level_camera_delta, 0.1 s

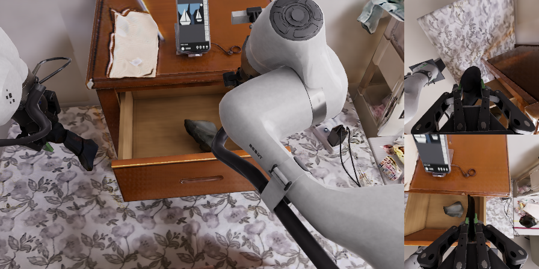R 102 590 571, -6 87 49, 98 -4 17, 15. L -344 695 506, 5 99 9, 23 -10 97, 48. Camera 1123, 0 80 60, 100 0 0

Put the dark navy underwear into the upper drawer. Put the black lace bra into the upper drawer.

R493535501506500505485 L504434501496491507462
